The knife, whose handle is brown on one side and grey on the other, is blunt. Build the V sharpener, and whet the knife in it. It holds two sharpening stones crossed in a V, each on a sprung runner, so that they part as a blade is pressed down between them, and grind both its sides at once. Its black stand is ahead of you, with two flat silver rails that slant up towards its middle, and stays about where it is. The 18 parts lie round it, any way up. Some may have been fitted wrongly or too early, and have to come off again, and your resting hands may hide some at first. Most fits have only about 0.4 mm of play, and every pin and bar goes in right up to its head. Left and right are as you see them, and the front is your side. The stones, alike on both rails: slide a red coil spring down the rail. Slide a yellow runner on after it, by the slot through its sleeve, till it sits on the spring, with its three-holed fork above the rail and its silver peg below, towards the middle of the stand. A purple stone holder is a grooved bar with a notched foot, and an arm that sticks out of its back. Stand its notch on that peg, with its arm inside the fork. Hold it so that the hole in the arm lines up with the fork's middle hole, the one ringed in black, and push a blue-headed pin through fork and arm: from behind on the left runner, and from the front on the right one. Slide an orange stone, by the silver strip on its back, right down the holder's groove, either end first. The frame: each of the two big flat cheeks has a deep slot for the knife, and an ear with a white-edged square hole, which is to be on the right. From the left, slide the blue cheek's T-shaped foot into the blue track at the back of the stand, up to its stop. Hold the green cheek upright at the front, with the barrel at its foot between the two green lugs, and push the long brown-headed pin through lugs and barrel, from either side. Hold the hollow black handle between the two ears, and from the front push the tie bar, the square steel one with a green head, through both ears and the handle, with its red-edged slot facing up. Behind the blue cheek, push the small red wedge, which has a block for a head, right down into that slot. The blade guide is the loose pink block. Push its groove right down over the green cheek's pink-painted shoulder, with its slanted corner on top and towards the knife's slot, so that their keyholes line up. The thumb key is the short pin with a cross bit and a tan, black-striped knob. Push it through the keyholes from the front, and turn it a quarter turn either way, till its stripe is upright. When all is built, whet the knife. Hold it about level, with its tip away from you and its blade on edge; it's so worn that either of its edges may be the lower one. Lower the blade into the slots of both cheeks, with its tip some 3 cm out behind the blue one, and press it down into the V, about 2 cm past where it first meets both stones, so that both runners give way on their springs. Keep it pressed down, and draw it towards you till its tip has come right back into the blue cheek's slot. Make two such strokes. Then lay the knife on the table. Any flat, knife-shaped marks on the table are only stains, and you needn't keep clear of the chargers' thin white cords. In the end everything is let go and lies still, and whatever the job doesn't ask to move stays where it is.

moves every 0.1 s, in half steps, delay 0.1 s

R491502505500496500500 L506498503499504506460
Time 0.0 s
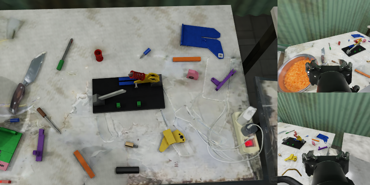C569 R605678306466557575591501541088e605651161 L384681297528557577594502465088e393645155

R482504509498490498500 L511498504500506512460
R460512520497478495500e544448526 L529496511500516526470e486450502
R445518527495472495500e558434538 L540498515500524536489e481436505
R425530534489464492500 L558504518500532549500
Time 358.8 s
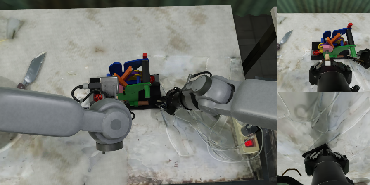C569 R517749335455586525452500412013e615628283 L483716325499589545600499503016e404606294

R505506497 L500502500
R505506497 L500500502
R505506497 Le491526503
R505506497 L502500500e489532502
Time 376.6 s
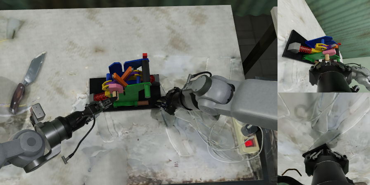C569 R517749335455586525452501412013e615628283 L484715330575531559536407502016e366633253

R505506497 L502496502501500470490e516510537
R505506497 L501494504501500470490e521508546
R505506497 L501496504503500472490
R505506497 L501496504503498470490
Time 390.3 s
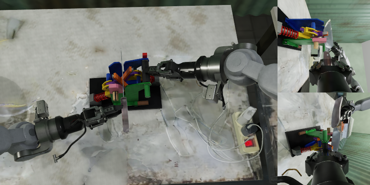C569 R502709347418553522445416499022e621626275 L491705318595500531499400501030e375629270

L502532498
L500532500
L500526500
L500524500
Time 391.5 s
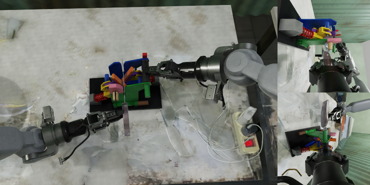C569 R502709347418553522445416499022e621626275 L492718318595499531499400501030e381638278

L500504498
L500504498
L500504498
L500504498
L500504498
L498504498
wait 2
L499502496500502502490
L499500494499504504490
L500500488
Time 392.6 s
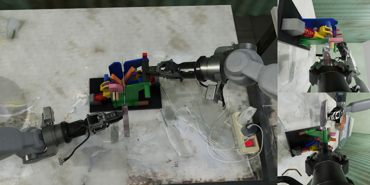C569 R502709347418553522445416499022e621626275 L492719318595500530500400501030e381638278

L501498482
L502498476
L502498474e502492502
L502500476e503492505
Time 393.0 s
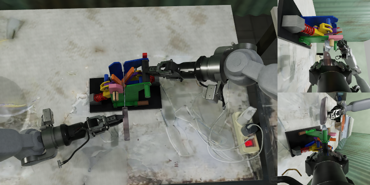C569 R502709347418553522445416499022e621626275 L492719315596501530501400501030e380637278

L502500476
L503500480
L503500480
L502498488
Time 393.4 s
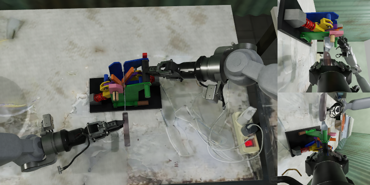C569 R502709347418553522445416499022e621626275 L492720311596502529501400501030e381637278

L501496494
L500496498
L500496498
hold
hold
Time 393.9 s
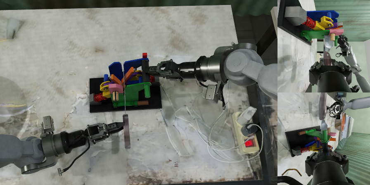C569 R502709347418553522445416499022e621626275 L492720309596502529501400501030e380637278

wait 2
L500488502
L500478502
L499470504498500500490
L501466504
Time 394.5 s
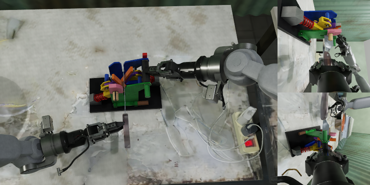C569 R502709347418553522445416499022e621626275 L492717309596501529501400502030e380635277

L500466512498498498490
L501468516
L499480528
L498486538
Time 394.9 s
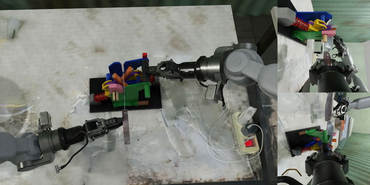C569 R502709347418553522445416499022e621626275 L492712311595501530500400504030e378631275

L498502536
L501514531
L501522516
L501524506
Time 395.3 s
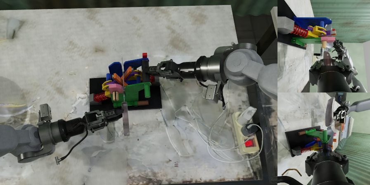C569 R502709347418553522445416499022e621626275 L492712317595501530500400503030e380631277

L500524502
L500526500
L500526500
L500526500
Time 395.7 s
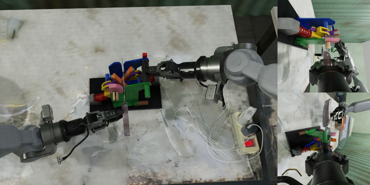C569 R502709347418553522445416499022e621626275 L492716318595500530499400503030e381634279

L500518500
L500510502
L500506502
L500506502
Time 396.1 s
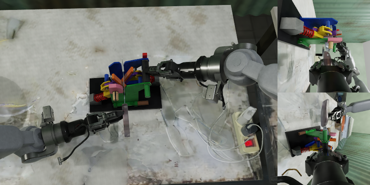C569 R502709347418553522445416499022e621626275 L492718318595500530499400503030e382636280

L500504502
L500504500
L500504500
L500504502
L500504502
L500504500
L500504500
L500504502
L500504502
L500506500499502504490
L498506498501502506490
L500506490
L499506482
L500506478
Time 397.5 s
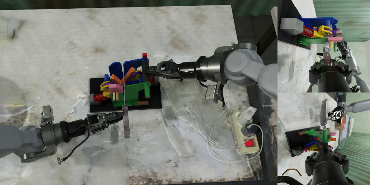C569 R502709347418553522445416499022e621626275 L492719317596502529502400502030e382635279

L500506476
L502506476
L502508476
L502508478
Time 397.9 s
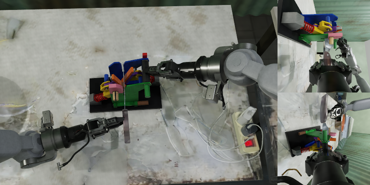C569 R502709347418553522445416499022e621626275 L492719313596502529502400502030e381635278

L499508480
L500506488
L499506494
L498504498
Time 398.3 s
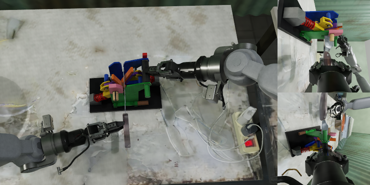C569 R502709347418553522445416499022e621626275 L492719310596502529502400502030e380636278

L500504498
L500504498
L500504498
L500504498
L498504498
L498504498
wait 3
R500500500500500500516
R500500500500500500516
R500500500502500500513
R500496502
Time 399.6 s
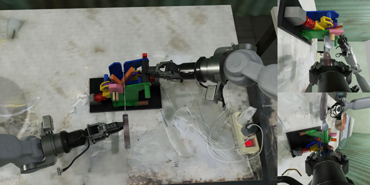C569 R503710347419554522445417499034e621626275 L492720310596503529502400502030e380636278

R498494502
R498494502
R498492502
R500492502
R500494502
R499494504
R500494502
R500492502
R499492504
R498494502
R498494502
R500494502
R500494502
R498494502
R498492502
R500494502
R508488499 L500488500
R518480499 L502478500
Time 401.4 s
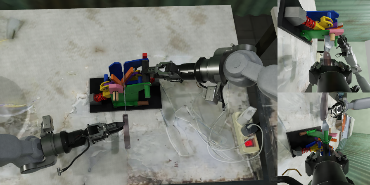C569 R503710346419554522445417499036e622626274 L492720309596503529502400503030e380635277

R533470496 L502464502
R544462491 L504458503
R548460490 L504454503
R548460490 L504454501
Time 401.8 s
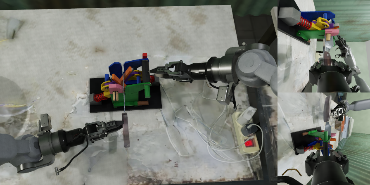C569 R510706344418554522445417499036e625624268 L492715309596504529503400503030e378631275

R536470494 L504454503
R523478498 L504456501
R509486497 L504454501e479480468
R504492501 L502454500e478482464
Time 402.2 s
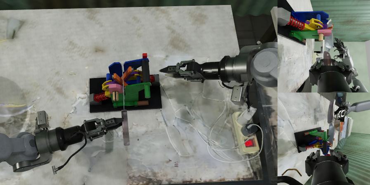C569 R517702343418553522445416499036e629624261 L492708309596504529503400503030e375626271

R500494502 L503450505
R500494502 L505450505
R500494502 L504434503
R500494502 L500418502502500500490
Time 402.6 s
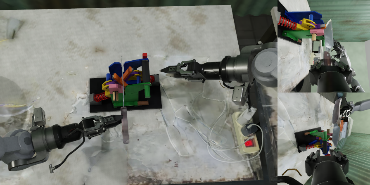C569 R517701343418553522445416499036e629623261 L491700309596504529503400503030e371622263

R500494502e497486504 L464434518506496521490e455456385
R500494502e497484506 L429460535511494542490e449468345
R498494502 L408476549514494547490
R498494502 L408486551514498547490
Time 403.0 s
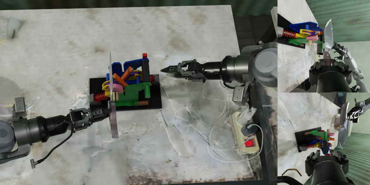C569 R517701343419553522445417499036e628622261 L481694313592524531525403502030e364616243

R498496502 L404504553514498549490
R498496502 L401508554514498549490
R498496502 L402516552510502548490
R498496502 L401520554508504548490
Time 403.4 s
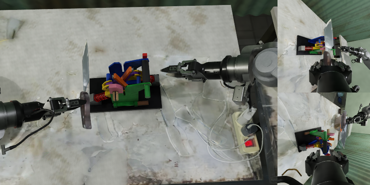C569 R517701343419553523445417499036e628621261 L461698321578554533558419496030e361616229

R498496502e495486505 L400530552506504550490
R498496502e495484507 L402532550506506550490e529412554
L404538549504508549490e542398572
L401544546502508549490
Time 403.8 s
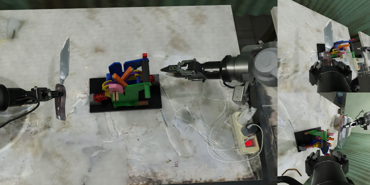C569 R517701343418553523445416498036e628620262 L441706330555577532583444491030e365604236

L403550544498510548490
L407554543496510548490e567432595
L411558544496510546490e579438607
L410566537494512548490
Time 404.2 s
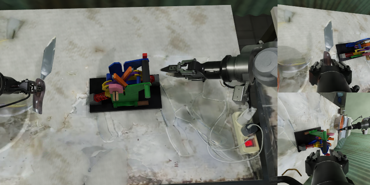C569 R517701343418553523445416498036e628619262 L421716339528592528596475486030e376591253

Re495486505 L428578528493510539490
Re495484507 L453580526495508530490
L480576513496504513490e544522573
L499570508e533526556
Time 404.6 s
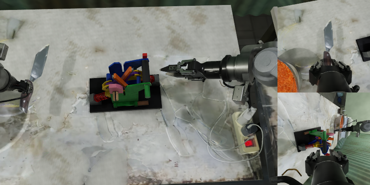C569 R517701343418553523445416498036e627618263 L407732344506597523598499481030e387590270

L500550500
L502534498
L505512505
L507502507
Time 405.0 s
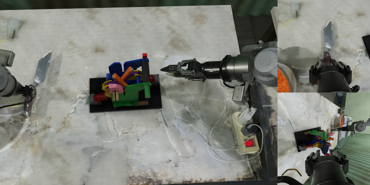C569 R517701343418553523445416498036e627618263 L406741343504597522598500481030e390594277

L507496509
L507496507
L507496507
L507496507
L507496507
L507496507
L507496507
L505498505
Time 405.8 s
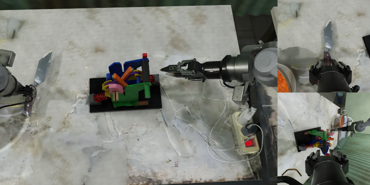C569 R517701343418553523445416498036e627618263 L406742344505597522598500481030e390594277

L504498503
hold
hold
L502510500
L504520501502502498490
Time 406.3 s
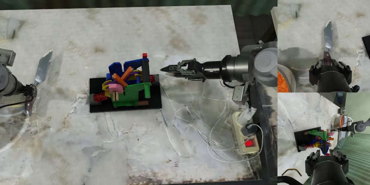C569 R517701343418553523445416498036e627618263 L407742344505597523598500480030e390594278

L502524498
L501522496
L498518500
L498516500
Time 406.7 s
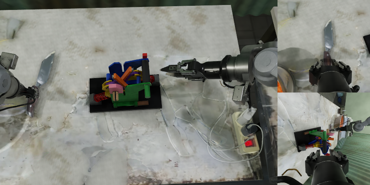C569 R517701343418553523445416498036e627618263 L407746344506597523598499479030e390597279

L500508500500500500517e509502510
L502502500500500500517e509498508
L500500500500500500515
L496500499500500500505
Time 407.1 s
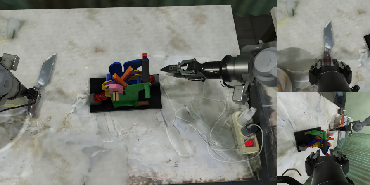C569 R517701343418553523445416498036e627618263 L408747344506597524598499479042e391597281

hold
hold
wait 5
L500486498
L499474494
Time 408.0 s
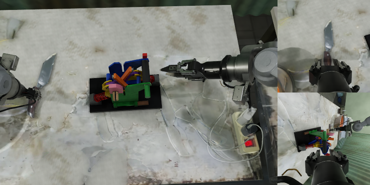C569 R517701343418553523445416498036e627618263 L407747344506597524598499479045e391596280

L500454488
L499440482
L500448488
L499466492
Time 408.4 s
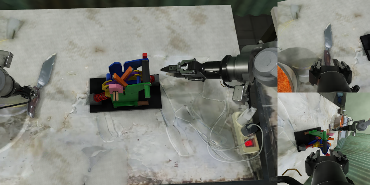C569 R517701343418553523445416498036e627618263 L407737342506597524598499479045e390591275

L499486492e509484495
L501496496e510490504
L503502496
L503502496
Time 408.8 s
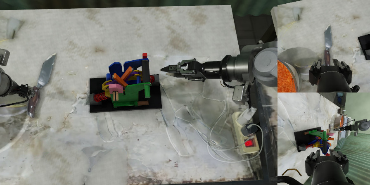C569 R517701343418553523445416498036e627618263 L406734342506597524598499479045e391588273

L503502496
L503502496
L503502496
hold
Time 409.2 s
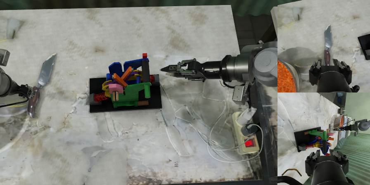C569 R517701343418553523445416498036e627618263 L406734342506597524598499479045e391587273

hold
hold
hold
hold
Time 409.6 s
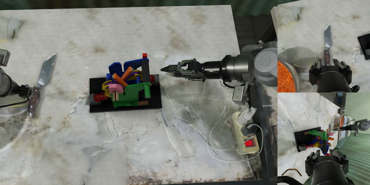C569 R517701343418553523445416498036e627618263 L407735341506597524598499479045e391587273

hold
hold
hold
hold
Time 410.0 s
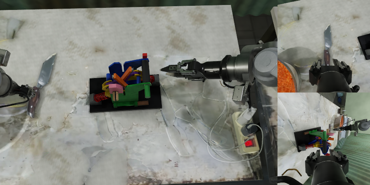C569 R517701343418553523445416498036e627617263 L407735341506597524598499479045e391587273

done
